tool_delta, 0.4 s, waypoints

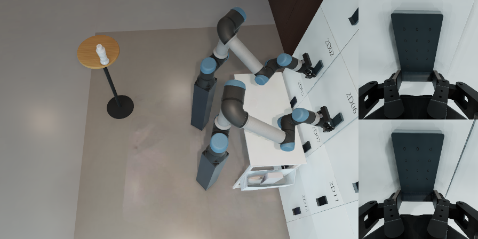R 882 1444 1086, 86 50 4, 5 -1 -100, 50. L 903 1444 705, 87 50 4, 5 0 -100, 49. Camera 1838, 0 89 45, 100 0 0

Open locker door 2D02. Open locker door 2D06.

R483493471490500506460 L485494475491500505460
